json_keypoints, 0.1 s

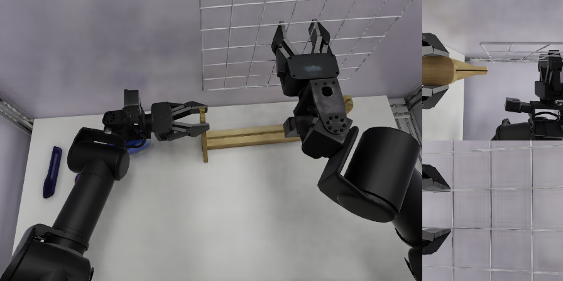R 524 -163 395, 100 -4 0, 4 100 0, 52. L 481 17 165, -1 -100 1, -100 1 0, 40. Camera 161 35 816, 37 -4 -93, -12 -99 0
{"right": {"points": [403.7, -158.8, 395.6, 522.3, -199.3, 395.0, 525.0, -127.2, 395.2]}, "left": {"points": [483.0, 136.6, 164.4, 451.3, 17.0, 165.2, 511.5, 16.2, 165.2]}}

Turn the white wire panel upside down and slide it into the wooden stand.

{"right": {"points": [406.9, -159.3, 398.6, 526.2, -179.2, 398.0, 527.4, -147.8, 398.6]}, "left": {"points": [482.9, 136.7, 164.4, 471.1, 16.8, 165.2, 491.1, 16.5, 165.2]}}
